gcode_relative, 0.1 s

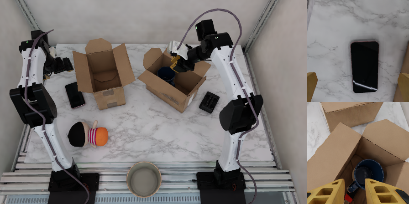R 423 -103 262, 19 67 -71, 98 -11 15, 22. L 465 419 138, 25 2 -97, 37 -93 7, 90. Camera -157 6 973, 49 -3 -87, -1 -100 3

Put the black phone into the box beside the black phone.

T1 G91 G1 X-0.1 Y0.3 Z-0.6 A0.0 B0.0 C0.0 S21.8
T2 G91 G1 X0.3 Y-5.8 Z-9.8 A0.0 B1.0 C0.3 S90.7
